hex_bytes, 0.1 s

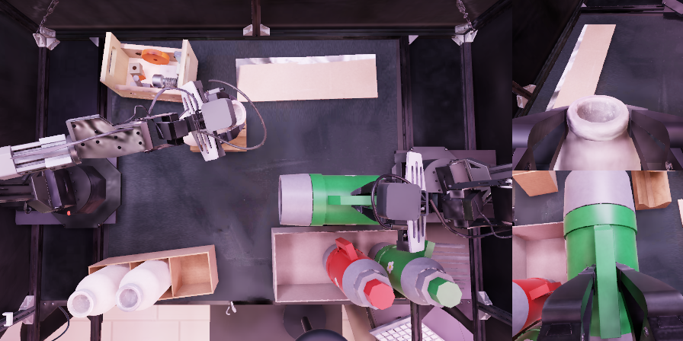R 178 551 -15, -64 77 -1, 0 1 100, 14. L -46 647 168, 70 61 36, 30 21 -93, 48. Camera 857, 0 100 7, 100 0 0

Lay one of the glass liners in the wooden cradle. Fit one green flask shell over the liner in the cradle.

800800800800800800FFF8058128357FF7C0811F36
